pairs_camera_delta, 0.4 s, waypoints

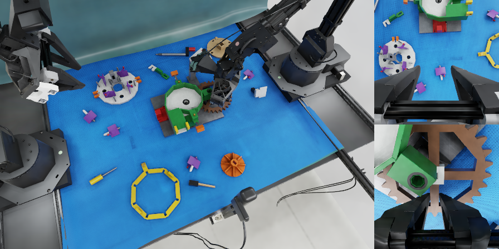R 123 -90 740, -1 46 89, 47 -78 41, 12. L -229 -103 439, 49 14 86, 34 88 -34, 42. Camera 646, 2 -46 -89

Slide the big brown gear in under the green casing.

R: position x=-12 y=+5 z=-1 rotation rx=+0.0 ry=+0.4 rz=-0.2 grip=-12 | L: position x=+0 y=+0 z=+0 rotation rx=+0.0 ry=-0.1 rz=-0.1 grip=+1
